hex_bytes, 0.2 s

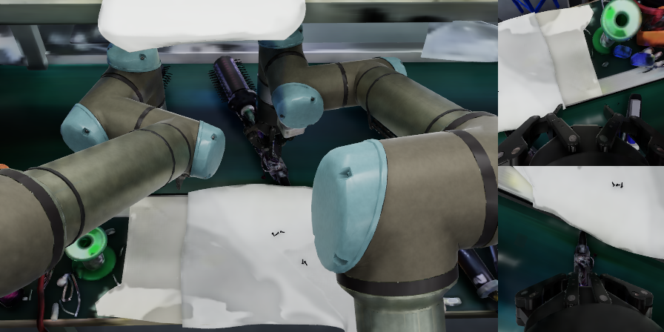R 62 861 729, 0 100 0, -93 0 -38, 15. L -168 818 618, -1 100 0, -96 -1 27, 87. Camera 880, 1 78 62, 100 -1 0

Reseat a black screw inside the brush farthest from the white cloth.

7FC7FC7FB800800800C86800800800800800800000
